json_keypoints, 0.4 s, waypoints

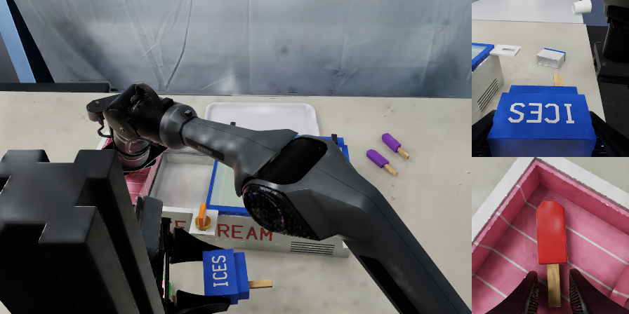R 396 161 71, 43 26 -86, 51 -86 0, 23. L 136 -15 127, 14 -95 -27, -99 -13 -4, 63. Camera -157 -48 592, 75 2 -66, 3 -100 0
{"right": {"points": [344.2, 130.1, 175.1, 385.0, 179.5, 71.3, 407.0, 142.7, 71.4]}, "left": {"points": [119.8, 99.3, 160.0, 94.8, -20.4, 125.8, 177.2, -9.6, 128.8]}}

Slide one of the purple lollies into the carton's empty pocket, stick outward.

{"right": {"points": [340.9, 120.4, 210.0, 381.5, 169.9, 106.2, 403.9, 132.3, 106.3]}, "left": {"points": [119.8, 99.4, 159.8, 114.8, -17.8, 126.6, 157.2, -12.2, 128.1]}}
